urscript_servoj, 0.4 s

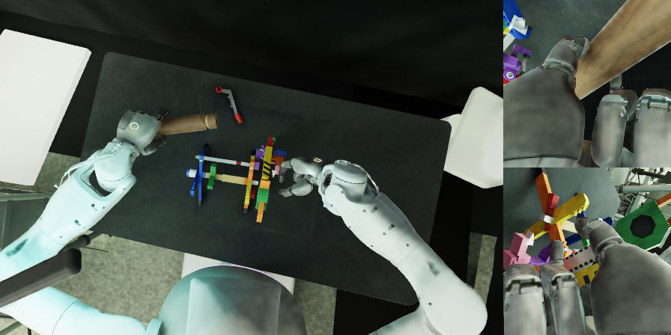R joints 116 -48 -31 102 -36 23 -19, 390 -71 206, -54 44 -72, -82 -9 56, 26, tips -49 -79 198, -45 -111 198, -27 -79 96, -7 -82 91, 12 -87 82. L joints 74 -75 15 108 -99 16 -18, 495 281 209, 20 -8 -98, 98 10 19, 42, tips -53 70 196, -54 125 197, -26 78 96, -7 82 92, 11 86 82. Camera 381 10 1287, 4 1 -100, 16 -99 0
servoj([2.0250, -0.8302, -0.5473, 1.7791, -0.6253, 0.4068, -0.3245]) # right
rq_move(186) # right
set_thumb([-0.049, -0.079, 0.198]) # right
set_index([-0.045, -0.111, 0.198]) # right
set_middle([-0.027, -0.079, 0.096]) # right
set_ring([-0.007, -0.082, 0.091]) # right
set_little([0.012, -0.087, 0.082]) # right
servoj([1.2830, -1.3108, 0.2598, 1.8784, -1.7218, 0.2722, -0.3149]) # left
rq_move(144) # left
set_thumb([-0.053, 0.070, 0.196]) # left
set_index([-0.054, 0.125, 0.197]) # left
set_middle([-0.026, 0.078, 0.096]) # left
set_ring([-0.007, 0.082, 0.092]) # left
set_little([0.011, 0.086, 0.082]) # left

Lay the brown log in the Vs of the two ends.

rq_move(180) # right
servoj([1.2012, -1.4165, 0.4331, 2.0503, -1.7516, 0.3795, -0.3715]) # left
rq_move(255) # left
set_middle([-0.026, 0.078, 0.097]) # left
